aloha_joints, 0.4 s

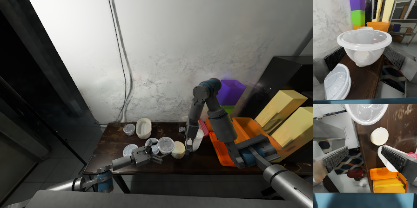R joints 158 -94 -115 -80 34 140 -40, 392 -145 252, 1 0 -100, 99 -16 1, 88. L joints -91 -66 157 -109 23 14 -34, 419 -39 196, 48 -84 -25, -87 -49 0, 85. Torso joints 138. Base. Camera 49 -2 813, 80 5 -60, 4 -100 -2
[-1.590, -1.147, 2.739, -1.906, 0.399, 0.242, -0.597, 0.91, 2.750, -1.637, -2.001, -1.391, 0.600, 2.439, -0.693, 0.94, 0.138, 0.000, 0.000, 0.000]

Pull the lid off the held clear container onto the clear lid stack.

[-1.723, -1.251, 2.853, -1.740, 0.330, 0.189, -0.586, 0.47, 2.750, -1.637, -2.001, -1.391, 0.600, 2.439, -0.693, 0.97, 0.138, 0.000, 0.000, -0.001]
